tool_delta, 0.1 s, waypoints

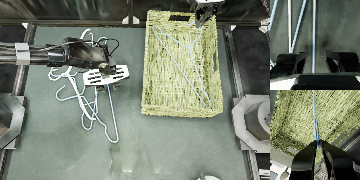R 196 478 376, -14 98 -12, 87 18 46, 2. L -93 687 244, 1 100 0, 97 -1 23, 28. Camera 710, 1 94 33, 100 -1 0

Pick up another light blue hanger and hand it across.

R498509526503502500498 L500498506500500501501
